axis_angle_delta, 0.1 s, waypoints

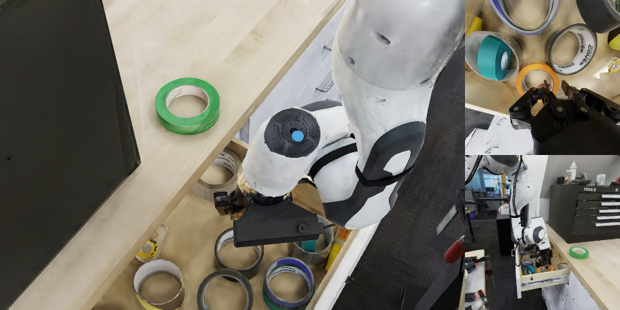R 519 11 -110, 22 -12 -97, 85 50 13, 37. Camera 369 470 756, 20 -54 -82, -93 -36 0

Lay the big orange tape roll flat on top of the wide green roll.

position: 0.2 -0.1 -0.5; rotation: 0.04 -0.33 -0.94 0.6; gripper: 0.0
